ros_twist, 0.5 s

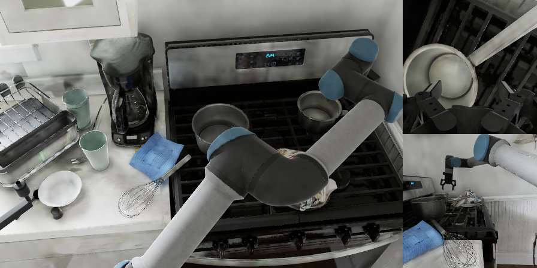R 829 -382 155, 18 -2 -98, -71 -69 -12, 85. Camera -186 -107 1103, 64 13 -76, 20 -98 0

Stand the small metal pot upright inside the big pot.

twist: {linear: {x: 0.000, y: 0.002, z: -0.003}, angular: {x: 0.00, y: 0.00, z: 0.00}}
gripper: {position: 0.083}
